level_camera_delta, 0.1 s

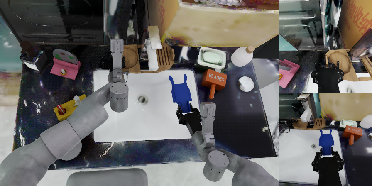R 282 814 248, -14 50 86, 99 -1 16, 39. L -4 821 457, -11 50 86, 99 0 12, 6. Camera 1012, 12 93 35, 99 -13 0

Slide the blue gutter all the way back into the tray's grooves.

R466501486499493501461 L500500500500500500494
